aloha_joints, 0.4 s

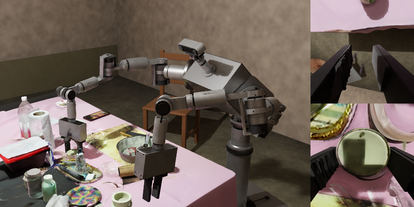R joints 50 63 -14 -23 100 84 -6, 860 -285 25, 3 1 -100, 46 -89 1, 72. L joints 104 -39 -139 -69 -102 74 40, 826 428 181, 17 4 -98, -96 -22 -17, 30. Base. Camera 1323 1304 866, -47 -81 -34, -86 50 0
[1.822, -0.674, -2.432, -1.203, -1.777, 1.285, 0.695, 0.42, 0.867, 1.098, -0.249, -0.408, 1.743, 1.468, -0.107, 1.00, 0.000, 0.000, 0.000]

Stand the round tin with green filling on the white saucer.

[1.822, -0.674, -2.432, -1.203, -1.777, 1.285, 0.695, 0.40, 0.864, 1.103, -0.245, -0.387, 1.741, 1.477, -0.117, 0.78, 0.000, 0.000, 0.000]
